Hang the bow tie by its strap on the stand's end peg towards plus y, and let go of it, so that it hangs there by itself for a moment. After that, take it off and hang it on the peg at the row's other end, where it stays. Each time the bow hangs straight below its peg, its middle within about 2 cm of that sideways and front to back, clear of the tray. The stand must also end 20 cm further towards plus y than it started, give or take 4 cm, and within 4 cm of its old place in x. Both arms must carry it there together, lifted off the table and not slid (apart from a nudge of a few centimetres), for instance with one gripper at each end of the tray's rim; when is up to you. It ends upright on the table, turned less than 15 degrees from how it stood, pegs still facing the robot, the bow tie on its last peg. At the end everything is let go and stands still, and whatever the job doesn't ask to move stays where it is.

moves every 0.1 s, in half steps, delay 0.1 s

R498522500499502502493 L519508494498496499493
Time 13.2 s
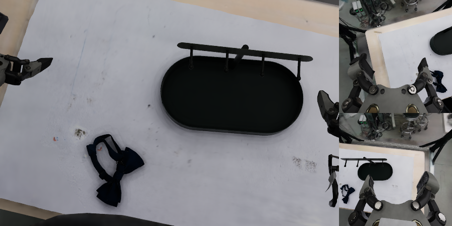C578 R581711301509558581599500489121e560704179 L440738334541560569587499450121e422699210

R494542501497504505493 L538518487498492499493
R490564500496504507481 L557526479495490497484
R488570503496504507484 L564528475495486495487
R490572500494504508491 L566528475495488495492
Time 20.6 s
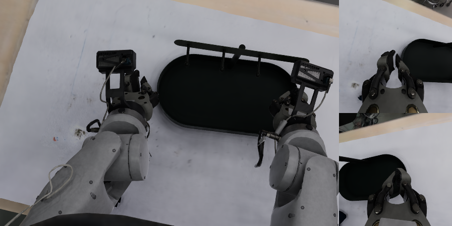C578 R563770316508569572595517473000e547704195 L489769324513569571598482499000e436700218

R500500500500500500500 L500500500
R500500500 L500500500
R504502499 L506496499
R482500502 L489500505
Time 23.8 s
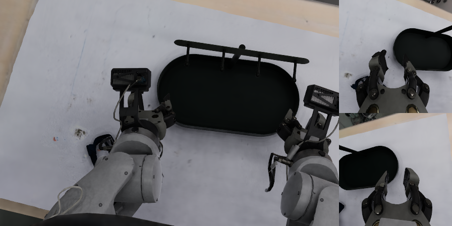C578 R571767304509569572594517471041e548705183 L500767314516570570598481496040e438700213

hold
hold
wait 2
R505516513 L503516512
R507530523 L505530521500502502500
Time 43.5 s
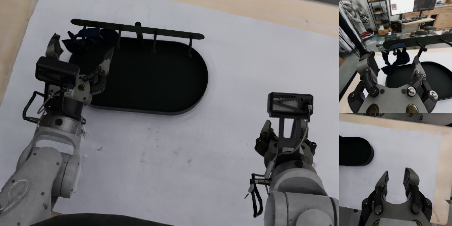C578 R557748296505571571600501492042e567702173 L468743337523501597597507477091e427700213

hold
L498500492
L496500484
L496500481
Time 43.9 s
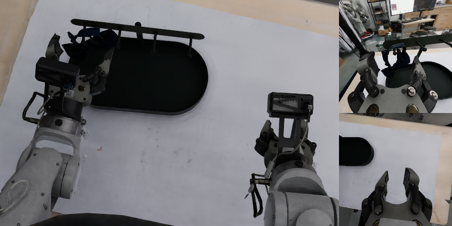C578 R557748296505571571600501492042e567702173 L468743335523501597597506477091e426700212

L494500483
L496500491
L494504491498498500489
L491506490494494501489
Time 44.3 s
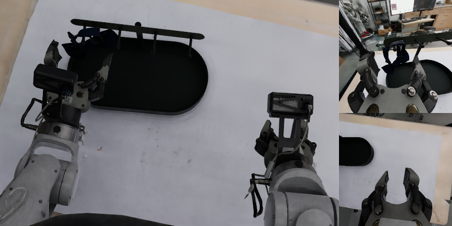C578 R557748296505571571600501492042e567702173 L467743333523502597597506477087e426700209

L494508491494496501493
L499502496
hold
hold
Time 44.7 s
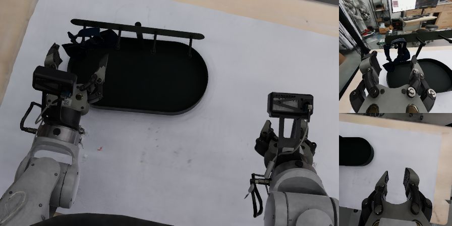C578 R557748296505571571600501492042e567702173 L466744332521504598598506479081e428700208

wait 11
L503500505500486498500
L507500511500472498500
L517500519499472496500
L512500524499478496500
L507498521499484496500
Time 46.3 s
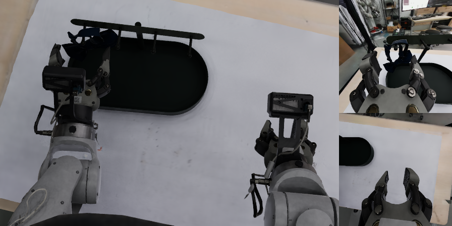C578 R557748296505571571600501492042e567702173 L467744335502505600600505498081e435700210

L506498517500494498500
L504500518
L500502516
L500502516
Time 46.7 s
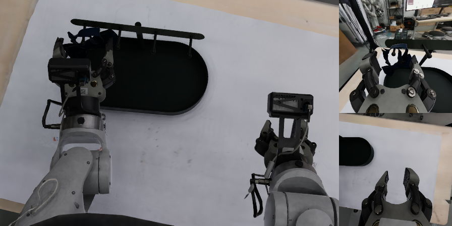C578 R557748296505571571600501492042e567702173 L467744339499505600600504501081e438700213

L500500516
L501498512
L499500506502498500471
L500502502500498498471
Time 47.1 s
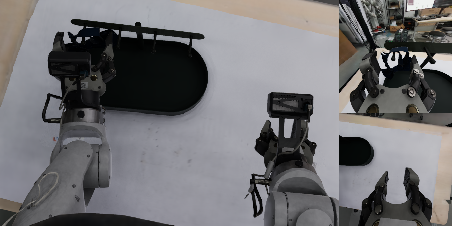C578 R557748296505571571600501492042e567702173 L467744341499504600600505501069e439700215

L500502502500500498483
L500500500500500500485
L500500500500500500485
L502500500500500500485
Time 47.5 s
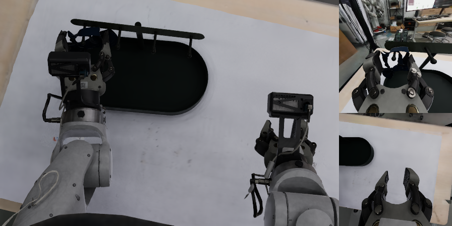C578 R557748296505571571600501492042e567702173 L467744341499504600600504501067e439700215

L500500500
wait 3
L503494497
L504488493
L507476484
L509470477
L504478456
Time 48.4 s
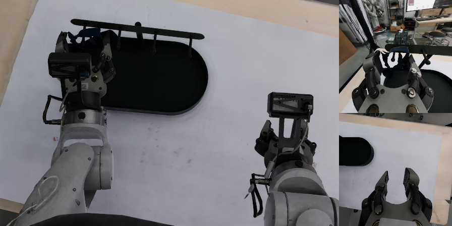C578 R557748296505571571600501492042e567702173 L468740338498505600600504501067e438700211

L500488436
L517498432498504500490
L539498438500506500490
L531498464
